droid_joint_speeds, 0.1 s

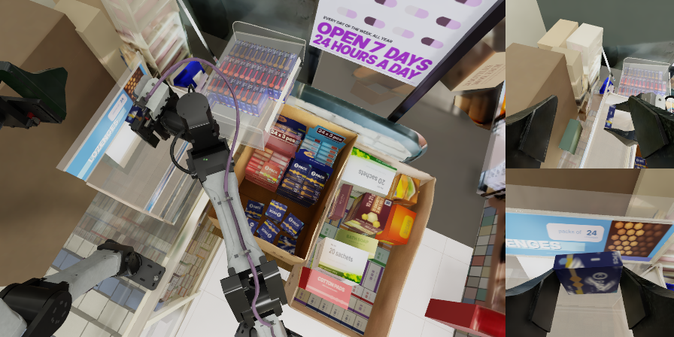R joints 45 121 111 6 -46 -7, 342 280 636, -1 100 -5, 100 1 6, 69. L joints 17 71 125 -59 -3 0, 255 314 875, 94 33 -8, 33 -94 0, 87. Camera 159 -87 1228, 27 13 -95, 43 -90 0

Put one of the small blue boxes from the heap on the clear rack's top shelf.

[0.01, 0.05, 0.04, -0.03, 0.01, 0.01, 0.25, 0.00, 0.00, 0.00, 0.00, 0.00, 0.00, 0.00]
